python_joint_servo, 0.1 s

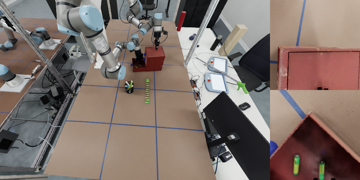R joints 22 -43 87 -98 90 -68, 421 -42 55, 22 -17 -96, 63 78 0, 26. L joints -46 -145 -75 -115 -128 -81, 597 -12 232, 6 -42 -90, 14 -89 43, 8. Camera 431 -1133 1009, -4 58 -82, 100 6 0
right.servo_j([0.377, -0.750, 1.519, -1.707, 1.562, -1.183])
right.gripper.move(0.026)
left.servo_j([-0.805, -2.534, -1.313, -2.011, -2.235, -1.414])
left.gripper.move(0.008)

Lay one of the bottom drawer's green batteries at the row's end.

right.servo_j([0.371, -0.754, 1.463, -1.649, 1.559, -1.178])
